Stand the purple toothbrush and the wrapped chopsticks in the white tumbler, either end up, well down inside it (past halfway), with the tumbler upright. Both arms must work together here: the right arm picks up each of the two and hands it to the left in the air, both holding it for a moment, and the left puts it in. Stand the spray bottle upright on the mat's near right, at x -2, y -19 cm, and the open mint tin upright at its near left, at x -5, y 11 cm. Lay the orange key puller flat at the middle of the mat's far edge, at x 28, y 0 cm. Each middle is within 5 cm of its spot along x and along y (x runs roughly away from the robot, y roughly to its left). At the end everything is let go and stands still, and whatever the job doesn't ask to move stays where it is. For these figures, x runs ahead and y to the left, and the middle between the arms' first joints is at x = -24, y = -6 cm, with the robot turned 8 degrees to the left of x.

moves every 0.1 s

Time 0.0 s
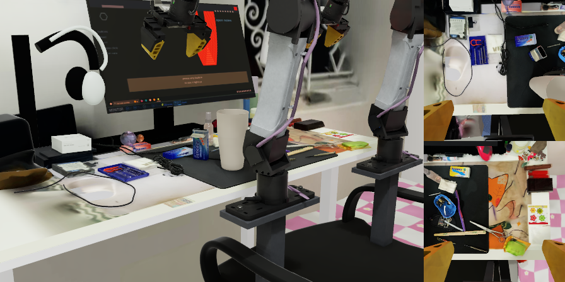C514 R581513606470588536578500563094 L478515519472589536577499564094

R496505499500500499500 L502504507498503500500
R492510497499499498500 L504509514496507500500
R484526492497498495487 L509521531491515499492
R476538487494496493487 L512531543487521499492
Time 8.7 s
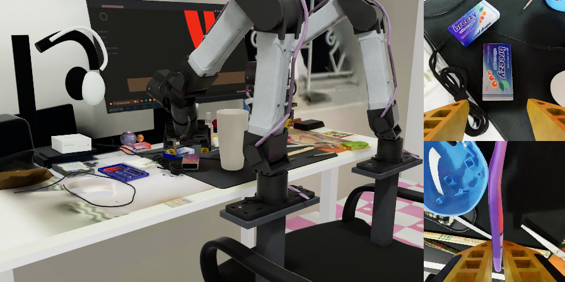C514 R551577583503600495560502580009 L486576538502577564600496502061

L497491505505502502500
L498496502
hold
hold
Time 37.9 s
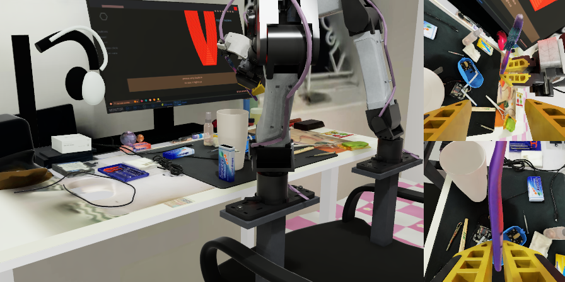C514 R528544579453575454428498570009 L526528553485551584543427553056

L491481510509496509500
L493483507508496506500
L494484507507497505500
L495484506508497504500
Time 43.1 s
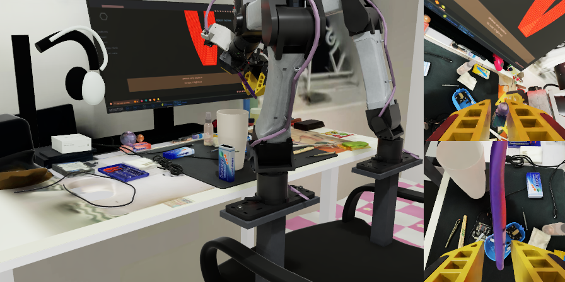C514 R529545581454577456429498570028 L514523566477544587550429550015

R506493501499499500500 L503502492492506504490
R517493505503500496500 L502496485487513510490
R526493510507501493500 L502490479482518515490
R538505510514503487500 L502486470478524520490
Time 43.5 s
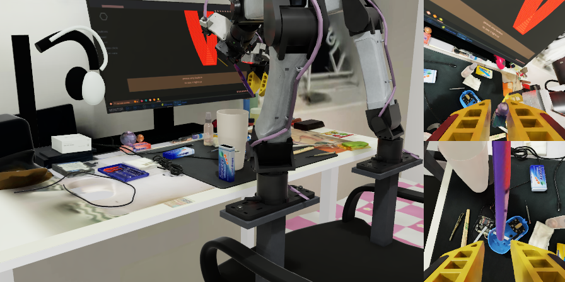C514 R532545582457580457429500570028 L512518564479547586560437549015

R547513507521504483500 L504486464475528523490
R551531498525505479500 L503491458473530525490
R549545497528508476500 L504498455471530525490
R539557494528508476500 L503508458472527522490
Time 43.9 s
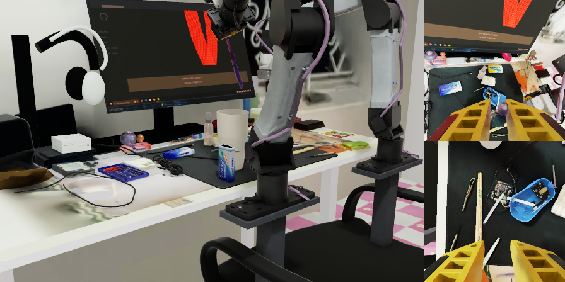C514 R550556579478595479431500572028 L509503554484555582587468538015

R531561496527508478500 L503515461474524519490
R521556500523507484500 L503520469479518512490
R514549502518506489500 L503520477484512507490
R506533505512505495500 L505518486488508502490
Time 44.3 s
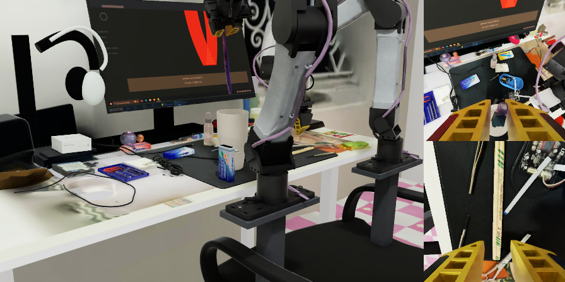C514 R559574575499600498432501573028 L508503546486564576595488527015

R502522505507504499500 L505516491491505499490
R499513505503504500500 L505513494494503497490
R499509502 L504512496495501497490
R499506500 L504511496495501496490
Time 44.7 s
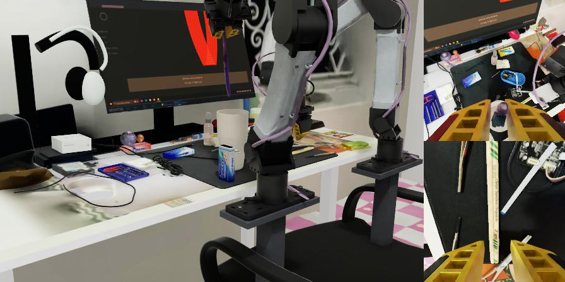C514 R559577576500600503434498575028 L508504545487565575596491525015

R500505499 L504511496495500496490
R501505498 L504510497496500496490
R501504498 L503507498497500497490
R502503498 L502505499
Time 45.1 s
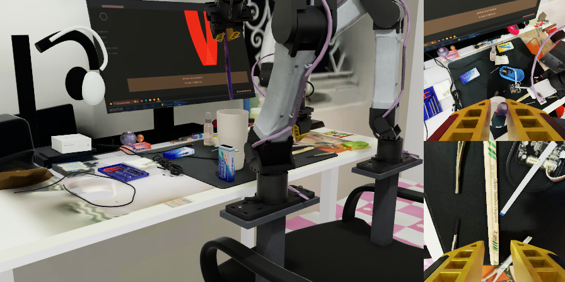C514 R559578577500600503435498576028 L509506544489568572596489525015

R501502498 L501504500
R501501498 L500502500
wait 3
R499502500500499501500
R499505501501499501500
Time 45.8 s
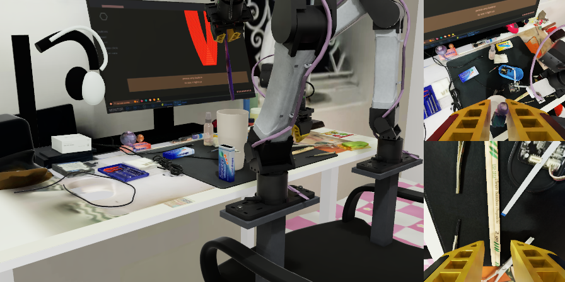C514 R559579576500600503435498576028 L509507544490569572596489525015

R500511501 L499500501
R500516502502498501500 L499500501501499501490
R501520502502498501500 L500504503502500501490
R500521503502498501500 L501509505503501502490
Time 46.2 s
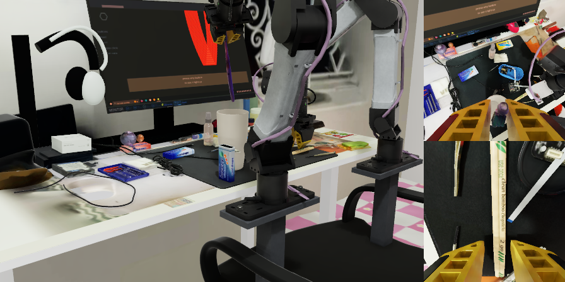C514 R561584575501600502435499576028 L509509545490569571596488525015

R499517504502498501500 L498522505504501503490
R497513504503498501500 L496530505506500503490
R498508504502498501500 L495543505506500504490
R499505504 L495549507507500504490
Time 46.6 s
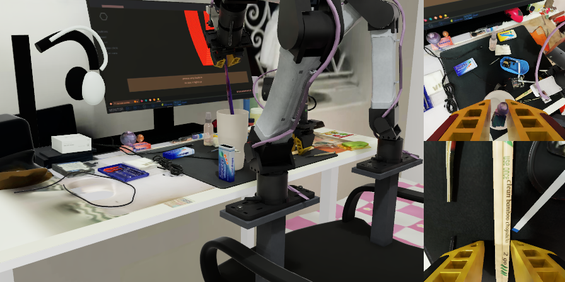C514 R561588575501600502435499576028 L509525544491571570596487526015

R499505504 L495548508507500504490
R499505503 L494544508507500504490
R499505503502498500472 L494531509508501504490
R500505503502498500472 L495522508507501504490
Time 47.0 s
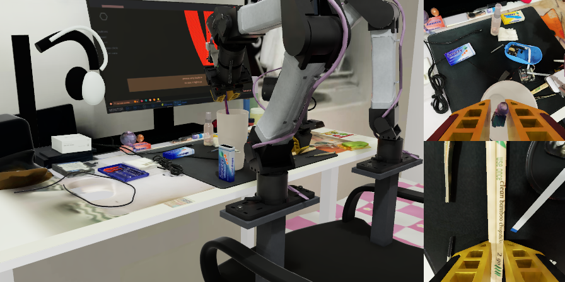C514 R561588575501600502435499576009 L509545543491573568595487527015

R500505503502498499489 L497509508507501504490
R501502502502497499493 L498502506506501504490
R501502502501498499493 L498495506506501504490
R502502502501498499493 L499493505505501503490
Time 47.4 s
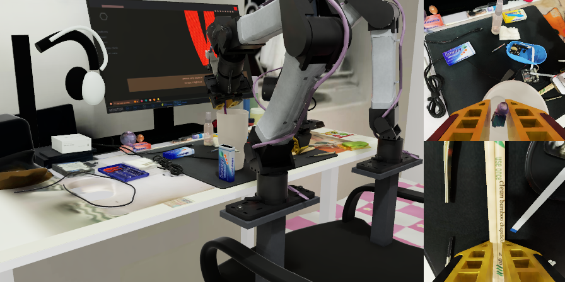C514 R561588575501600502435498576008 L508548543490571570596487527015

R504498500501498498493 L499493504504501503518
R505493499500498497493 L500494503503501503518
R506478498497498498493 L500495502502501502515
R506463496495498499493 L501496501
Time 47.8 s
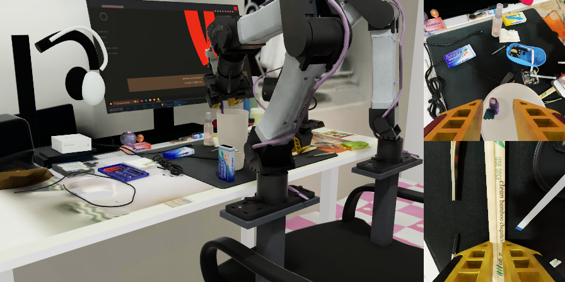C514 R562586575503600501435502576008 L508547544490570571596487526031

R495441496490497507493 L502494497
R486425495485497514493 L503492492500501500500
R475415494479496520493 L504483486500498497500
R470412491475495524493 L506475482500496494500
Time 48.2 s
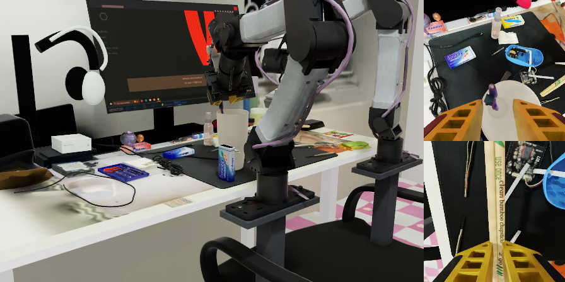C514 R555565577487599490435499576008 L509544542489569572596487526031

R458418491473495526493 L509463488506489489505
R450425492471495526493 L513455497511484483505
R444448494473494524493 L517460509516477476509
R443465496475495523493 L518466519519472471507
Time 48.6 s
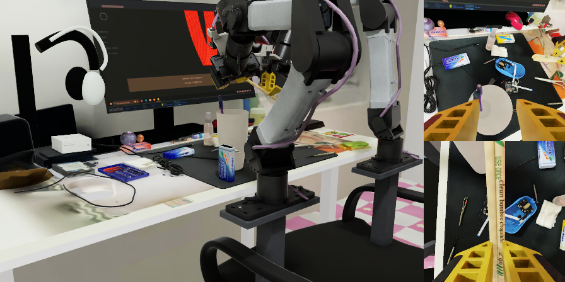C514 R538545580464588469433498574008 L514532542490561579588469535040

R456482493481495517493 L518472526521469468517
R467491494486496513493 L514472531523466467513
R481492494492496509493 L511477530521468470507
R488490496496497508493 L508483528518470472500
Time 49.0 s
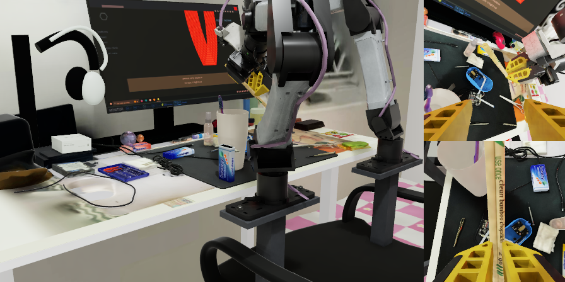C514 R530545579458580457432504573008 L524525550488548587565438544055

R491488499499498507493 L502489520513477480500
R493488500500498507493 L498494514509482486500
R493488500500498506493 L494498508505487492500
R494489500500498506493 L494497504503491496500
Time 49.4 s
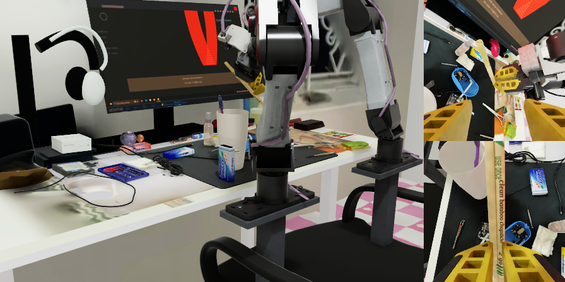C514 R529544579456578456431502573008 L526524554483544588549426547055

R495491500500498505493 L494498502502494499500
R498495499 L495500501500496500500
R499498499 L496501501500497501500
L497501501
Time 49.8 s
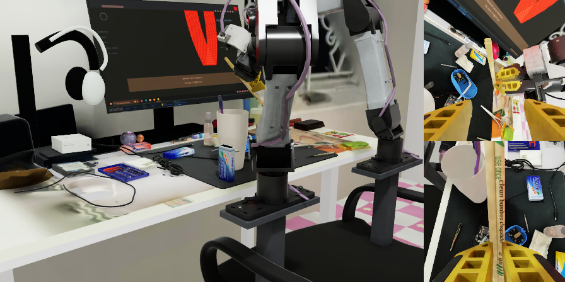C514 R528542579454576455430500571008 L525523554481543588547425547055

L497501501
L499501501
hold
hold
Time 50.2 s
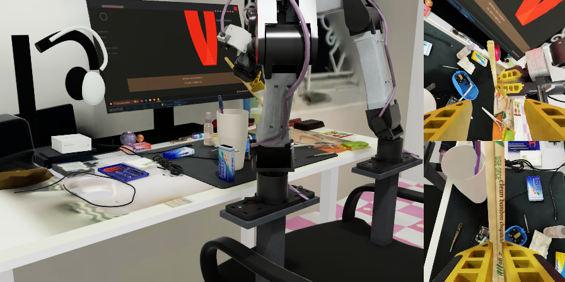C514 R528542579454576455430500571008 L524523555479543587546426548055

hold
hold
L497499504
L493498509
L486498517
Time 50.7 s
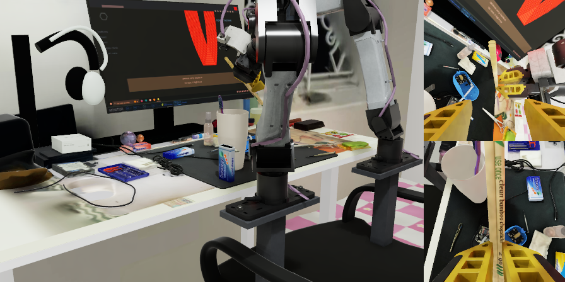C514 R528542579454576455430500571008 L523525556478545587546426550055

L481495524501501501500
L478491526503502502500
L479488525504503502500
L484487517504503501500
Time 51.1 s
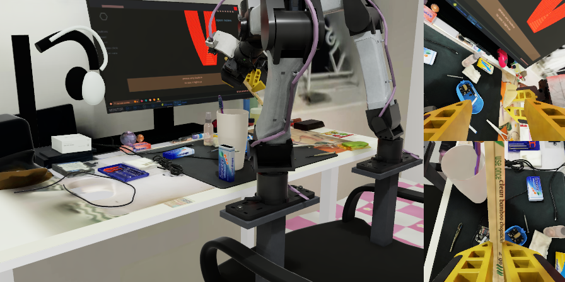C514 R528542579454576455430500571008 L516528562475547585545428553055

L490487512504503501500
L496487507504504501500
L499488505503504501500
L500488504503503501460
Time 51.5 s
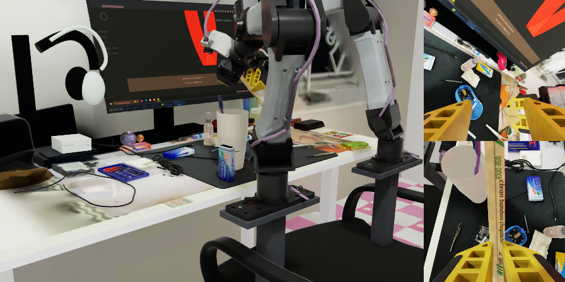C514 R528542579454576455430500571008 L513527564475546585545427552046

L500489504502502501460
L502489504502503501463
L503492503501503501484
L502497501500502501494
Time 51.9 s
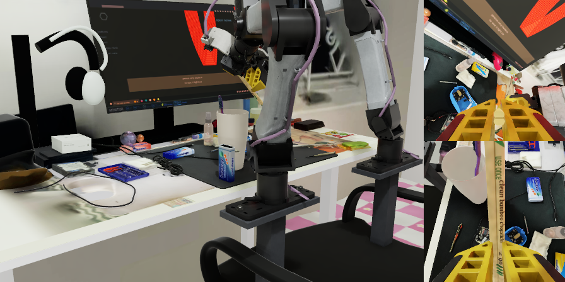C514 R528542579454576455430500571008 L514525565477544587545426549005

L502498500500502501495
L501498500499502501495
hold
L502498500
L502498500
L501498500
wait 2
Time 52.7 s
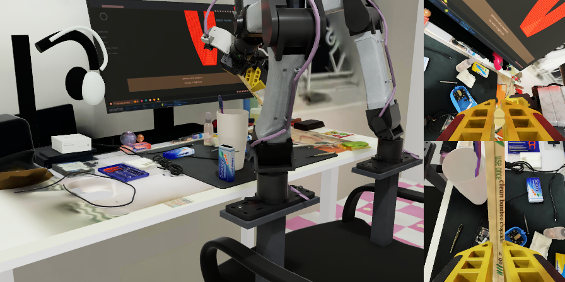C514 R528542579453576454430500571008 L514525565477544587546426550005

R501501501
R501501502
R501501502
R501501501
R501502501501500499525
R501502501501500499525
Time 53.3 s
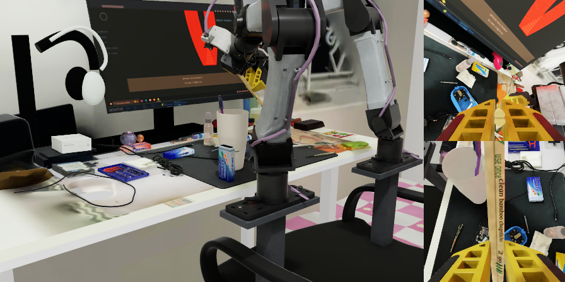C514 R528542579454577455430500572022 L514524565478544587548427549005

R501501501501500499519 L500502499
R500499498 L499503499500499499495
R502495499498501500500 L500500496496501503495
R504491502 L501498493492504506495
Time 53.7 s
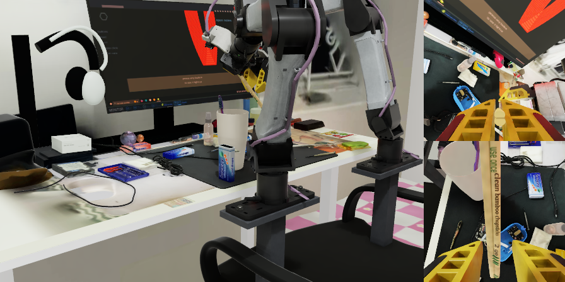C514 R529542579455578456430500572031 L515525565479546586552430550005

R502487512499507498500 L502485488486510515495
R500484522500512496500 L503475484481515521495
R489490533502522492510 L505466478476519528495
R480498539502530488510 L507465473472522532495
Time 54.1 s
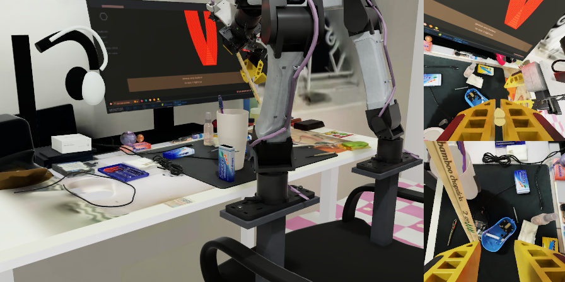C514 R528537586452580465439499579038 L516510562481551584574451547005

R469512540503537486514 L509470467470523534495
R461521543504542485509 L510475462469523535495
R456529537505541486515 L509489460471520533495
R453533534506539488511 L507498461473517531495
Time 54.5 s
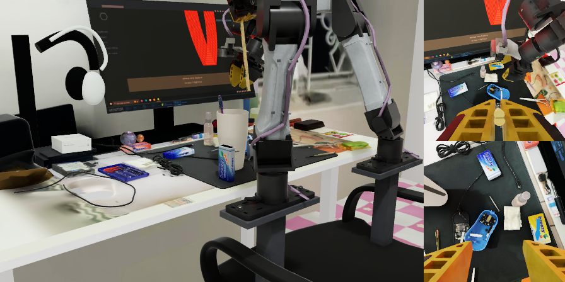C514 R520541596456588482466503594054 L519494556482559579593484533005

R459534527505532492506 L503511469479511523495
R465532522505526494500 L500516478484506516495
R477524517503518498500 L496516487490500509495
R483517513502511500500 L496511492494498505495
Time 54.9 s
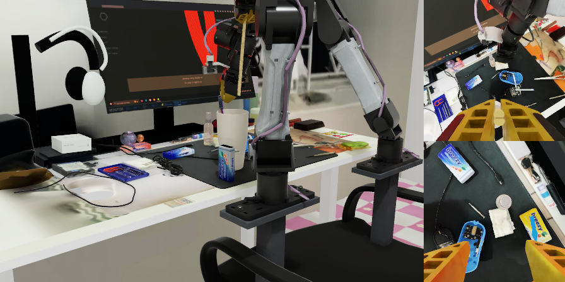C514 R510553602464593496492501600059 L521495549479567571597508521005

R489508509502507502500 L496508495497497502495
R491505506501504502500 L497507496498496501495
R492504504501503502500 L497506497499496500495
R493504503 L497506497499495500495
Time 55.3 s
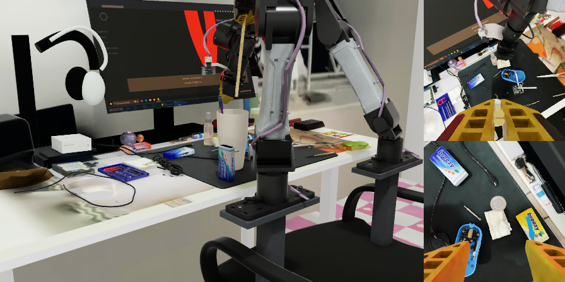C514 R510554603464593498495500600059 L521496548478568570597511521005

R493504502 L498505498499496500495
R493504502 L499503498500497499495
R494505501
R496505500
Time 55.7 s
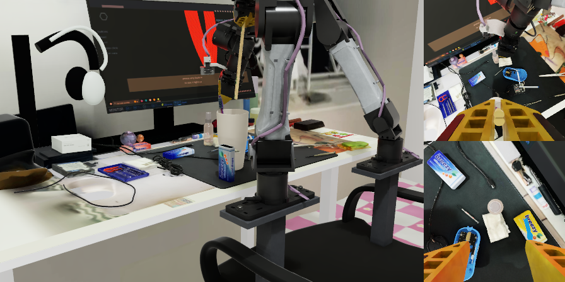C514 R508554604463593499496499600059 L520497548476568569597511523005

R498504499
R500502499
R501502498
R501501499
